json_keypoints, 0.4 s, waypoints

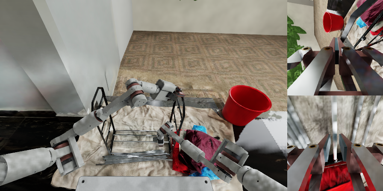R 608 -129 38, 30 -12 -95, 95 -1 31, 18. L 603 -190 560, 39 -74 -55, -26 48 -84, 0. Base. Camera 113 1 1045, 71 0 -71, 0 -100 0
{"right": {"points": [571.7, -114.6, 151.7, 589.8, -128.9, 32.4, 626.3, -129.5, 44.1]}, "left": {"points": [555.8, -100.9, 625.6, 600.4, -184.7, 551.4, 605.5, -194.4, 568.1]}, "base": [0.0, 0.0, 0.000]}

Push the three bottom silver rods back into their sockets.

{"right": {"points": [570.8, -113.4, 153.9, 588.7, -127.7, 34.6, 625.6, -128.3, 46.5]}, "left": {"points": [556.5, -101.9, 624.7, 600.1, -183.6, 547.7, 605.5, -193.7, 564.1]}, "base": [-0.1, 0.0, 0.000]}
